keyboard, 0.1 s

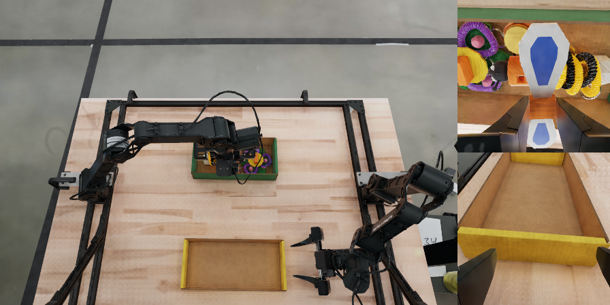R 191 996 85, -91 41 0, -3 -9 100, 80. L -19 935 417, 6 97 25, -100 6 0, 20. Camera 1047, -1 91 41, 100 1 0

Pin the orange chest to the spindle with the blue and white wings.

R> a1 f2 s1 k1 L> x20
